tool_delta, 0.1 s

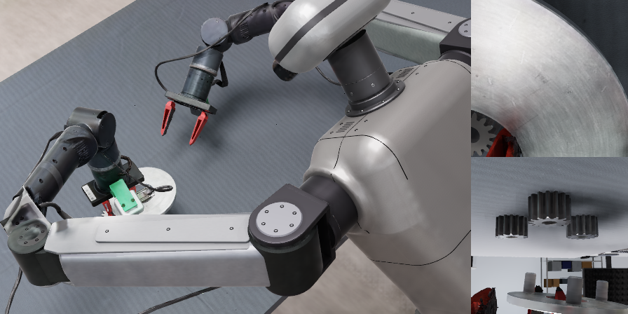R -123 1150 993, -34 57 -75, 91 -1 -42, 59. L -223 1141 798, 10 99 -3, -84 6 -54, 44. Camera 1247, 0 78 63, 100 0 0

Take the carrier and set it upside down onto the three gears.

R500500500500500500501 L483512490493492498456
